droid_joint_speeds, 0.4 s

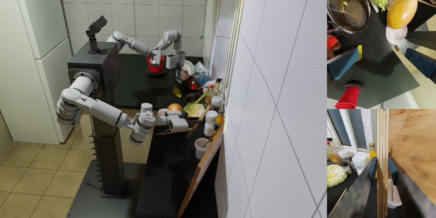R joints -24 85 -10 -91 -18 67 98, 583 -65 242, 91 37 -18, 37 -93 0, 22. L joints -141 -66 124 -106 -62 131 -15, 410 421 260, -7 -2 -100, -64 -77 6, 94. Camera 514 -1314 1165, -9 82 -56, 99 10 0

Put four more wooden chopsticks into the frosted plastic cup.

[-0.15, -0.13, -0.03, 0.38, -1.06, -0.28, 0.68, 1.00, 0.00, 0.00, 0.00, 0.00, 0.00, 0.00, 0.00, 0.00]
